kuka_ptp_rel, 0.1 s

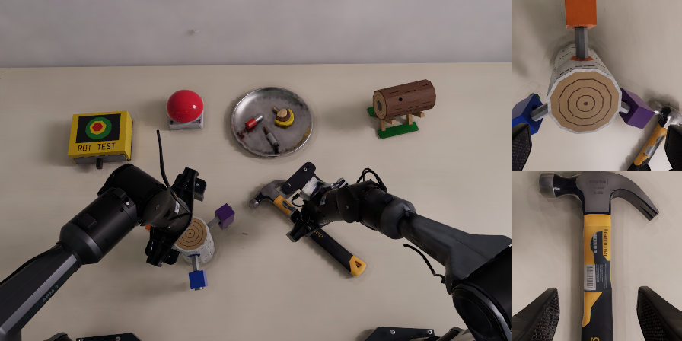R joints 23 98 -48 17 25 -29, 287 -101 62, 25 30 -92, 71 -70 -3, 54. L joints -37 84 -62 -3 64 -104, 228 127 178, 14 -11 -98, 92 -36 17, 95. Camera 1 1 876, 43 0 -90, -2 -100 0

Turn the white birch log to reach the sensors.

R: PTP_REL {A1 -0.01, A2 -0.01, A3 -0.04, A4 -0.03, A5 0.07, A6 0.02}
R: GRIP(54.8)
L: GRIP(96.4)
